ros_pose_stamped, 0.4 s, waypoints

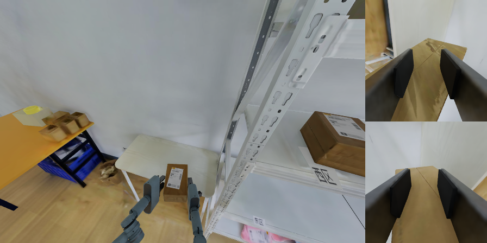R 553 -54 114, 94 7 -34, -34 2 -94, 37. L 562 109 117, 79 -32 -52, 54 -4 84, 38. Base. Camera 168 -1 883, 80 -1 -61, 0 -100 1
right_pose: {position: {x: 0.5528, y: -0.0535, z: 0.1136}, orientation: {x: -0.589, y: 0.569, z: -0.381, w: 0.430}}
right_gripper: {position: 0.0367}
left_pose: {position: {x: 0.5625, y: 0.1091, z: 0.1168}, orientation: {x: 0.679, y: 0.548, z: 0.238, w: 0.427}}
left_gripper: {position: 0.0375}
base: {forward: 0.0000, left: 0.0000, turn_left: 0.000}

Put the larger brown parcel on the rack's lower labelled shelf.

right_pose: {position: {x: 0.5301, y: -0.0475, z: 0.1161}, orientation: {x: -0.590, y: 0.568, z: -0.382, w: 0.429}}
right_gripper: {position: 0.0360}
left_pose: {position: {x: 0.5393, y: 0.1149, z: 0.1195}, orientation: {x: 0.679, y: 0.548, z: 0.238, w: 0.427}}
left_gripper: {position: 0.0358}
base: {forward: -0.0002, left: -0.0001, turn_left: 0.000}
